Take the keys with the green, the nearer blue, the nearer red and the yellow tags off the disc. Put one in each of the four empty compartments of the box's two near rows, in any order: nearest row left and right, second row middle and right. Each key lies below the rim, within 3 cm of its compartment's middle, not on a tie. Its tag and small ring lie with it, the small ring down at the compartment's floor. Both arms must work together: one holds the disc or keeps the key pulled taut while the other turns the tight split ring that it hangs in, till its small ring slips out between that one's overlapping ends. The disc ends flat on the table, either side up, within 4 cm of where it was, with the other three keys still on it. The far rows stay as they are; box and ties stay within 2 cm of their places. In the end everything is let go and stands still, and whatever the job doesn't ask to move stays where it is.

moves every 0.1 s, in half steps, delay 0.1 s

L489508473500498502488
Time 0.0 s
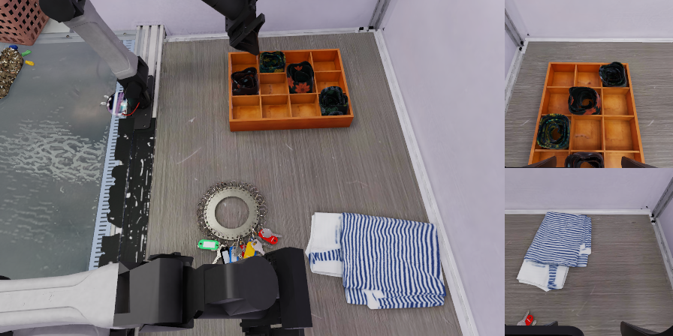C564 R508653263575566503504500400073 L499655415574567503504501400074

L480516447500496506488
L469526424498494508500
L470530449498490510500
L464542458499484516500
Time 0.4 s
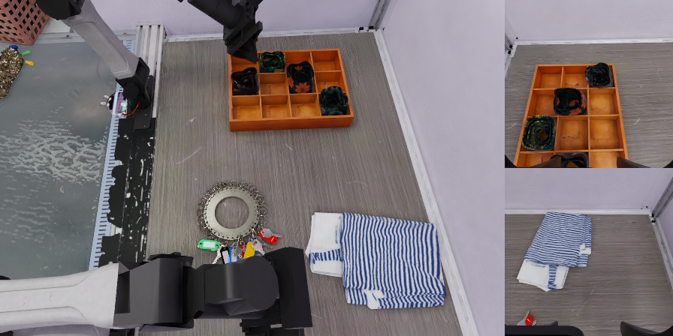C564 R508653263575566503504500400073 L498654404575566500500500400063

L460546456501482518500
L453554442501482520500
L458552456501486520500
L460554464503482520500
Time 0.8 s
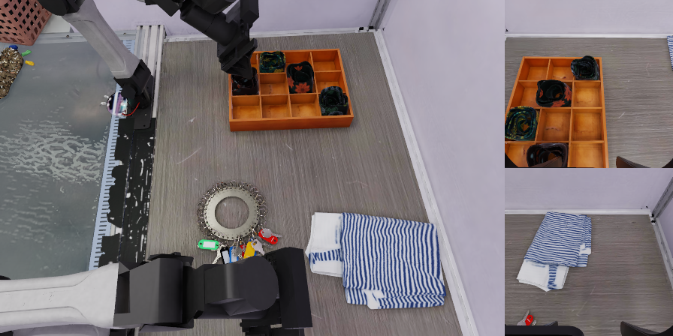C564 R508653263575566503504500400073 L494656393573568500502499400062

L462556462503480520500
L456560446505482522500
L464554458505486520500
L466548464505482518500
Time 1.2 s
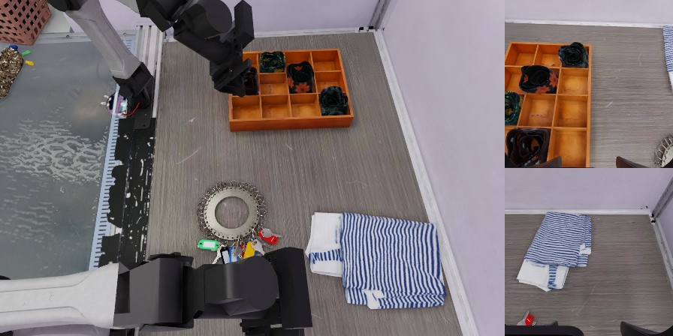C564 R508653263575566503504500400073 L489660383570572502504499400062

L466542460503480516500
L464542446505482516500
L470532457503486512500
L472532461503484512500
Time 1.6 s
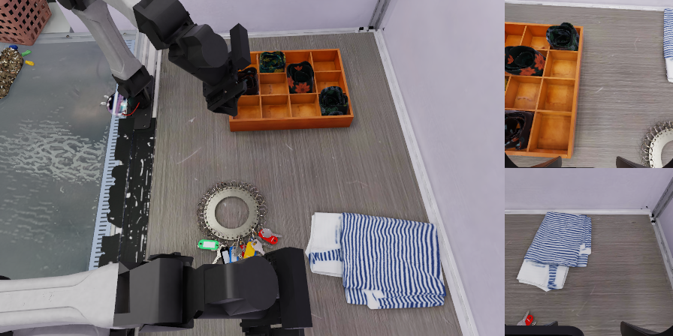C564 R508653263575566503504500400073 L485665375565576505508499400062

L470530457503482512500
L469534442505482512500
L472532455506486510500
L470534461505486512500
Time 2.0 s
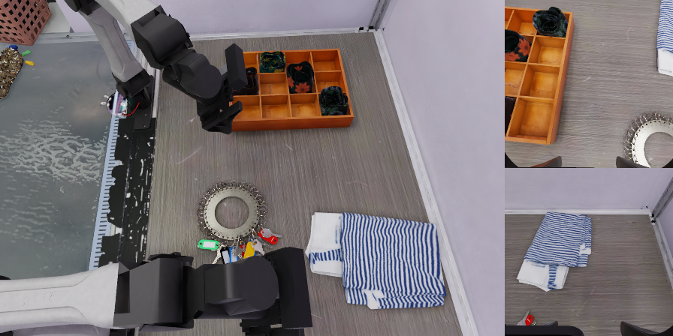C564 R508653263575566503504500400073 L481668363561579506511499401062

L470532459505484512500
L469534444505484512500
L472532457506488510500
L476546465506488508500
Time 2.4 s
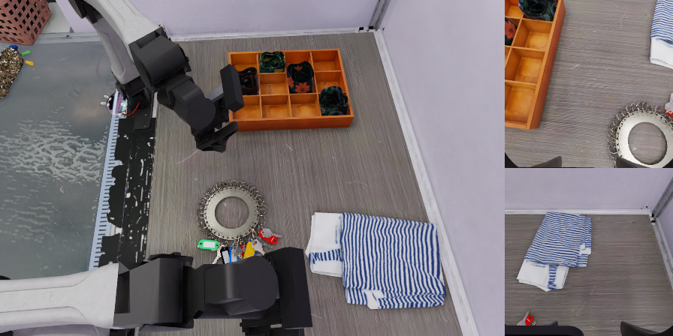C564 R508653263575566503504500400073 L477672353558581508515499401062

L483556469508488506500
L488564459508490504500
L490556465506492504500
L495548470504494500500
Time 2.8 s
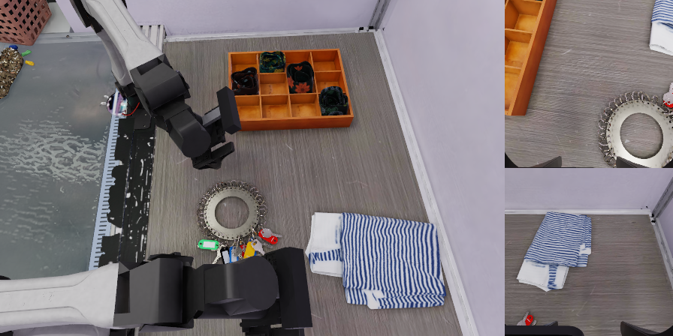C564 R508653263575566503504500400073 L474679346554583511518502402062

L503540474500494498500
L505542474502494498500
L503542478
L501538482
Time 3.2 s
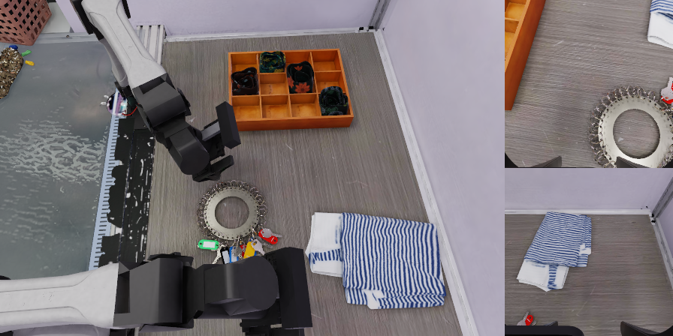C564 R508653263575566503504500400073 L473684342554583512519502402062

L501530486
L503526488
L502528490
L502530490
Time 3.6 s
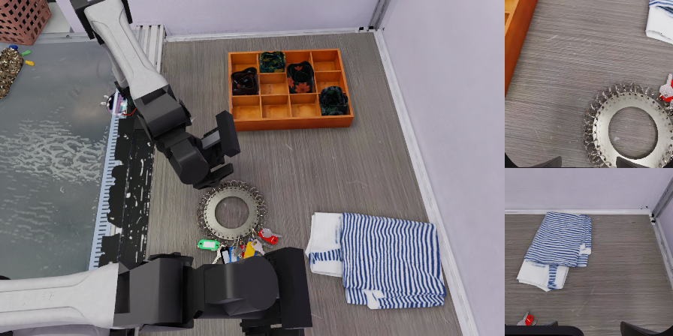C564 R508653263575566503504500400073 L473687339554583512520501402062

L502530490
L502524494
L502520498
L502514500
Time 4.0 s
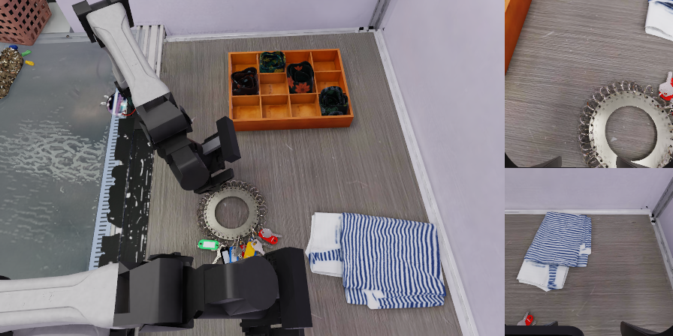C564 R508653263575566503504500400073 L473690338554583512520501402062

L502514502
L500514502
L500514502
L500514504
L500514504
L500514504
L500514504
L502514504
L500514504
L500510502
